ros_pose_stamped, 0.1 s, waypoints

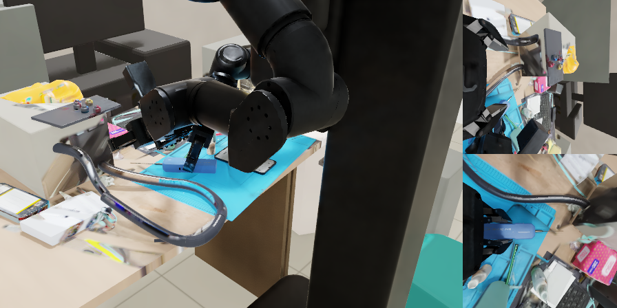R 227 76 21, 27 21 -94, 61 -79 0, 37. L 246 225 133, 79 -11 -61, -13 -99 0, 107. Camera -537 751 626, 59 -64 -50, -73 -68 0
right_pose: {position: {x: 0.2271, y: 0.0763, z: 0.0210}, orientation: {x: -0.932, y: -0.320, z: -0.163, w: 0.056}}
right_gripper: {position: 0.0369}
left_pose: {position: {x: 0.2465, y: 0.2248, z: 0.1332}, orientation: {x: 0.895, y: -0.060, z: 0.441, w: 0.030}}
left_gripper: {position: 0.1066}

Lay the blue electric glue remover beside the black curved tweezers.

right_pose: {position: {x: 0.2274, y: 0.0761, z: 0.0348}, orientation: {x: -0.932, y: -0.319, z: -0.164, w: 0.052}}
right_gripper: {position: 0.0104}
